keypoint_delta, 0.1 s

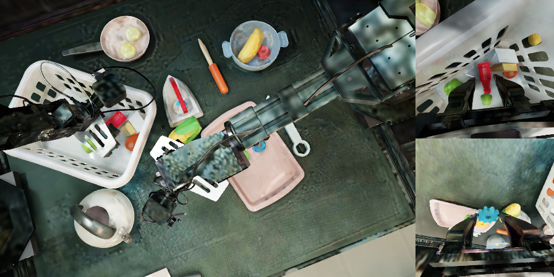R -18 640 70, 14 98 16, -81 2 58, 54. L -224 671 158, 24 95 22, 67 0 -74, 43. Camera 701, 0 98 19, 100 0 0

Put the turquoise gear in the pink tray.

R501493497482502509510500488 L500500500503500497497500503
